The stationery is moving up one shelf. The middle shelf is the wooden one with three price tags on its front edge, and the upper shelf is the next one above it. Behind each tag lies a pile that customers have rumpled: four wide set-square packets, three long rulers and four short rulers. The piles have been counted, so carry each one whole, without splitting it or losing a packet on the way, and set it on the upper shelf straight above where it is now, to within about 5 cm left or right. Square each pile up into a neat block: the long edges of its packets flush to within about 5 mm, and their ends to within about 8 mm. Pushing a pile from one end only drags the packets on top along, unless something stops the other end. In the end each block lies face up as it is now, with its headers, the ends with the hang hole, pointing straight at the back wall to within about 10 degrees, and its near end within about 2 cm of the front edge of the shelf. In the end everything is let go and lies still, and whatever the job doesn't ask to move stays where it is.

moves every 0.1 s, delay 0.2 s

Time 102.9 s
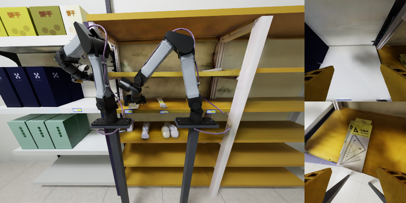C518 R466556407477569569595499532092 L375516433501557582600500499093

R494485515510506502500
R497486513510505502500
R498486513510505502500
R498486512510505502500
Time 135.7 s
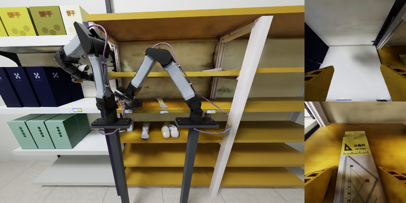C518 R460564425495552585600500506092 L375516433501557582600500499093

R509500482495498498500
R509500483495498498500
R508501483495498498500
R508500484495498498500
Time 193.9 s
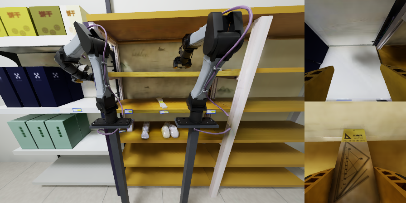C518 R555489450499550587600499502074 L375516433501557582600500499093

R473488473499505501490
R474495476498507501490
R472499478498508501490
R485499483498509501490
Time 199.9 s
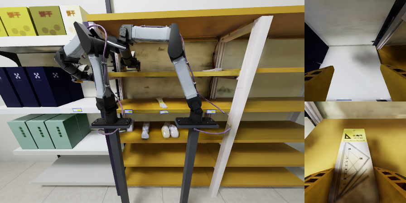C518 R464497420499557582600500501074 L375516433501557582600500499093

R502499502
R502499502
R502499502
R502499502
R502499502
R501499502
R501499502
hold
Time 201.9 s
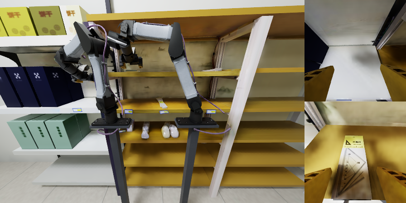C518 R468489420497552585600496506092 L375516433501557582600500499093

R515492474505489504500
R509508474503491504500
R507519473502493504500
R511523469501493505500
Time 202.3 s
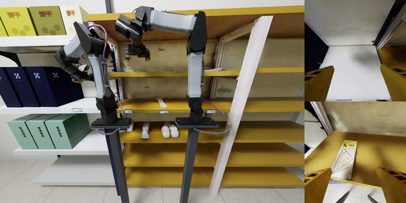C518 R478483409484546587598498519092 L375516433501557582600500499093

R508513477501495507500
R511513480501496510500
R513517480501497511500
R517526474501495510500
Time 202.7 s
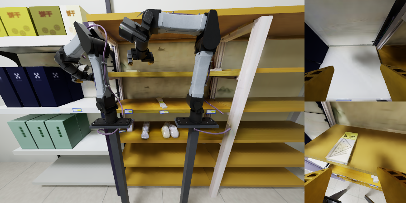C518 R482487402479545587597497525092 L375516433501557582600500499093

R510518481500497509500
R511521487500498509500
R513527492500499509500
R519538490500498508500
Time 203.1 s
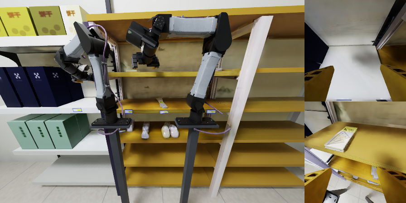C518 R488494395473543586595501530092 L375516433501557582600500499093

R511526492499498508500
R509525496499499508500
R511529500498500508500
R517540501498500506500
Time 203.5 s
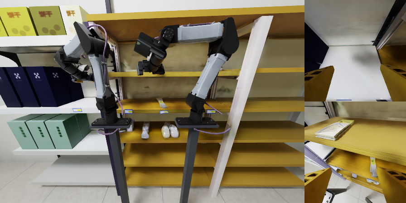C518 R495503393470541586595502532092 L375516433501557582600500499093

R511530500498500506500
R509529501498500506500
R510533502498500506500
R516541504497500505500
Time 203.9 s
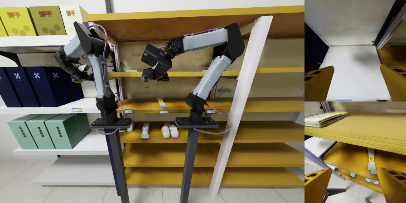C518 R501514394470541586595503532092 L375516433501557582600500499093

R511531503497500504500
R509530504497501504500
R511535506496501503500
R517544508495501501500
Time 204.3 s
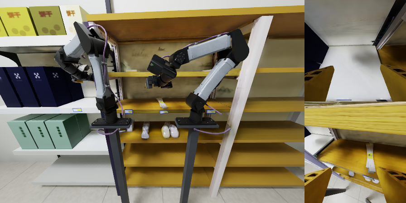C518 R506522395470541586595505531092 L375516433501557582600500499093

R512534505495500501500
R509532506494500501500
R510535509493502500500
R516543514492503498500
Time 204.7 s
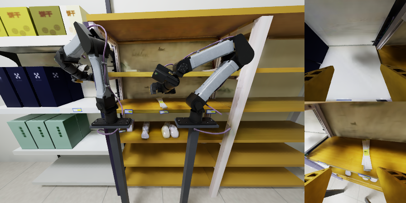C518 R512531398474542587596504527092 L375516433501557582600500499093

R510534509493501499500
R507530509491501500500
R504526509490501500500
R507527511490502499500
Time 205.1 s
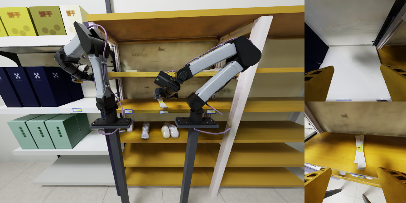C518 R519541402482547586598501519092 L375516433501557582600500499093

R506527508490500498500
R503525505491499499500
R499520502493497500500
R498519502493497500500
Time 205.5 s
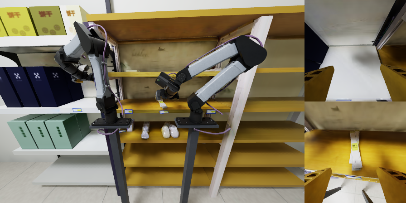C518 R524545407490553584599501511092 L375516433501557582600500499093

R498517502493498500500
R500517504493499500500
R499516503493499500500
R499514504494499500500
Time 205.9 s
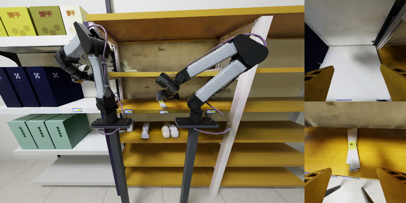C518 R525547409493557582600499509092 L375516433501557582600500499093

R498514504494499501500
R496511502495498502500
R493508501496497503500
R492507499497496503500
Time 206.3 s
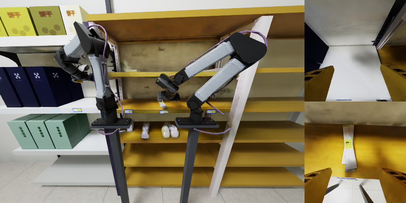C518 R527550410498560580600497506092 L375516433501557582600500499093

R492506499497496503500
R492505500498497503500
R492506500498497503500
R493505500498497504500
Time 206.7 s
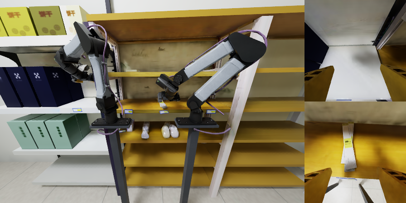C518 R527550410497561580600496507092 L375516433501557582600500499093

R493505500498497504500
R493505500498497504500
R493506499498497503500
R493506499498497503500
R493506499498497503500
R493506499498497503500
R493506499498497503500
R494506499498497503500
R497506499498498502500
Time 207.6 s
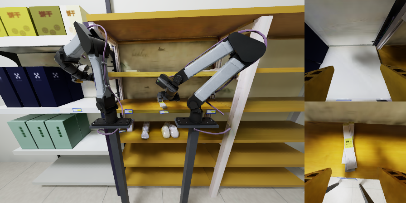C518 R526550410495561579600498508092 L375516433501557582600500499093

R500505499
R501504499
R502504499
R502505499
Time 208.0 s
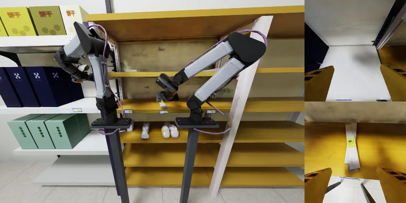C518 R524550410493561579600500509092 L375516433501557582600500499093

R502504499
R502505499
R502504500
R502504500
R502504499
R502504499
R502504499
R499506509500499499500
R495508519501497499500
R492510526502496500500
R488509526503494501500
R485505523505494504500
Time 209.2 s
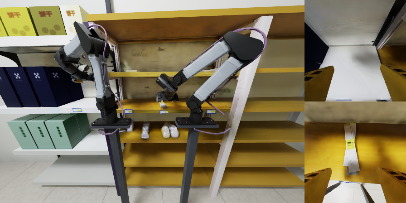C518 R525553415495562578600497508092 L375516433501557582600500499093

R484500519505494505500
R487500516505495505500
R490501514504496505500
R493503511504497505500
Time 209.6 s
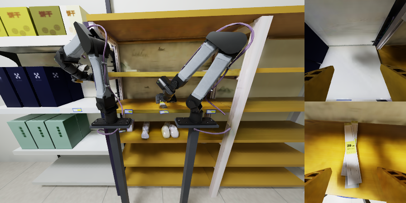C518 R523556421492560579599498511092 L375516433501557582600500499093

R494503509503498505500
R494502509503498504500
R494502509503498504500
R495502508503498504500
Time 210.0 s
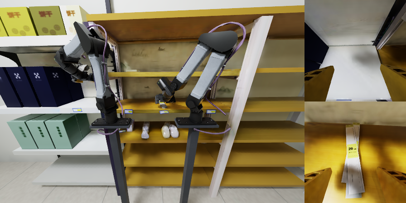C518 R522557424490558581599500512092 L375516433501557582600500499093

R496501505502498504500
R497499503502499503500
R497499501502499503500
hold
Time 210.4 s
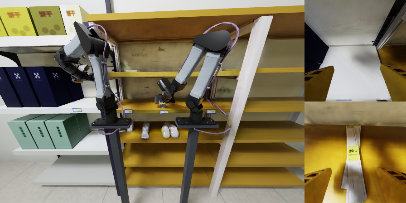C518 R521558426489557582599501513092 L375516433501557582600500499093

hold
hold
hold
hold
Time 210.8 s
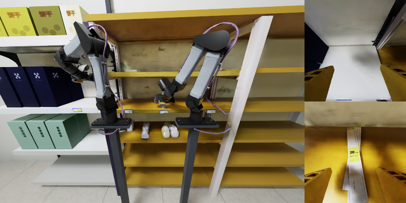C518 R521558426488555582599503513092 L375516433501557582600500499093

hold
hold
hold
hold
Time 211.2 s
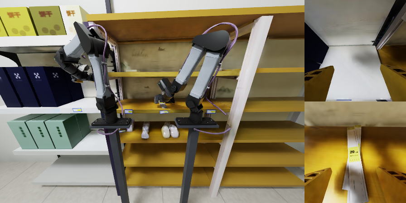C518 R521558426487555582599503513092 L375516433501557582600500499093

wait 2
R500507501498500498500
R499514502497500497500
R499518502496500496500
R498516503497500497500
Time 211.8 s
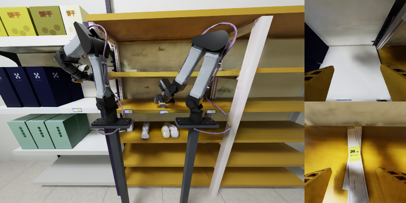C518 R521560426488558581599501514092 L375516433501557582600500499093

R497512505499500499500
R497511505499500499500
R500513502498500497500
R502513499496500497500
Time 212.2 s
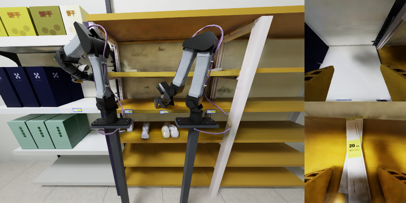C518 R520564427489558581599500514092 L375516433501557582600500499093

R504512496495500496500
R504504495495500497500
R504496495496500499500
R504497495496500499500
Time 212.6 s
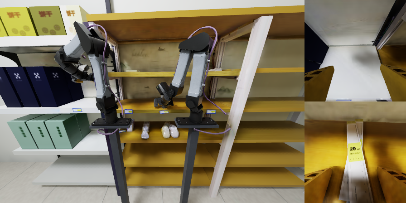C518 R519564428489556582599500513092 L375516433501557582600500499093

R504498496496500499500
R503500498497501499500
R503500499497501499500
R502498500
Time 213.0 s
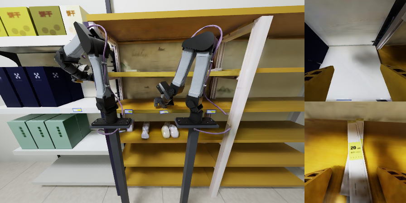C518 R520564426488559580599499515092 L375516433501557582600500499093

R502497500
R502497501
R502497501
R501497501
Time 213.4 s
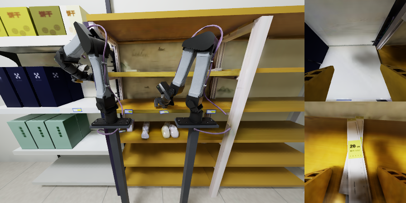C518 R520564426488559580599499515092 L375516433501557582600500499093

R501497501
R501497501
R501497501
R501497501
R501497501
R500497502
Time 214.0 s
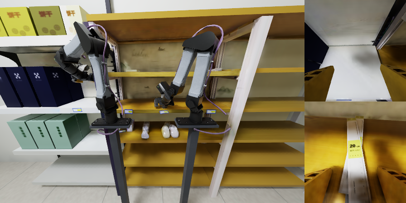C518 R520564426489560579599499515092 L375516433501557582600500499093

R500498502
R499499502501501501460
R499500501501500501460
R499500501501500501460
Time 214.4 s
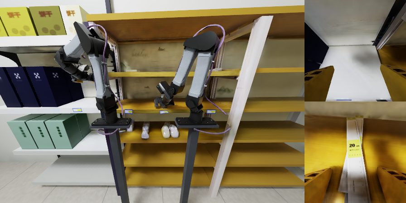C518 R520564426489560579599498515073 L375516433501557582600500499093

R499500501501500501460
R499500501501500501460
R499500501501500501465
R499500501501500501466
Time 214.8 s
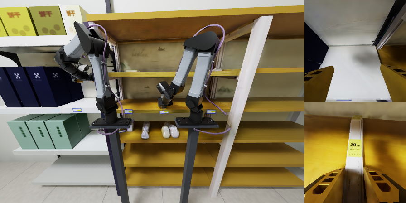C518 R520564426489560579599498515035 L375516433501557582600500499093

R499500501501500501466
hold
hold
hold
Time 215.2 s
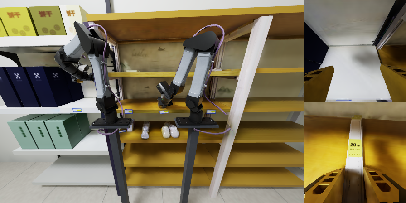C518 R520564426489560579599499515035 L375516433501557582600500499093

hold
R504503499500501500514
R507506499499503499507
R507506499499503499505
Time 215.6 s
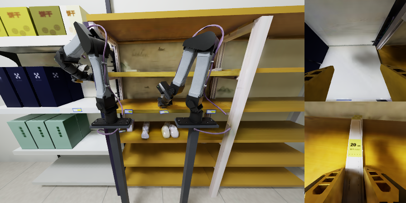C518 R520564426488559580599499515036 L375516433501557582600500499093

R509506500499504499500
R512507500499505499500
R510503499499505499500
R506499497498504498500
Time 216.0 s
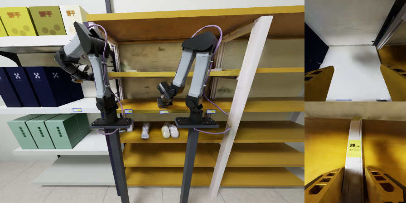C518 R521564427489558581599500514042 L375516433501557582600500499093

R506499496498503498500
R506500496498503497500
R506500498499503498500
R505499499499503498500
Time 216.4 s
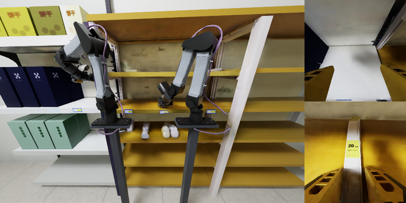C518 R521564427489559580599501513042 L375516433501557582600500499093

R505499499499503498500
R505500498499503498500
R505500498499503498500
R505499499499503498500
R505499499499503498500
R505500499499503497500
R505499499499503497500
R505500499499503498500
R505499499499502498500
R504499498499502498500
R502500499499501499460
R500500499500500500460
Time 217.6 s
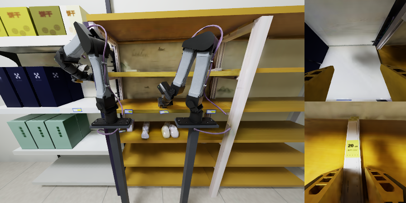C518 R522564427490558581599501512038 L375516433501557582600500499093

R500500500500500500466
R500500499500500500466
R500500499500500500466
hold
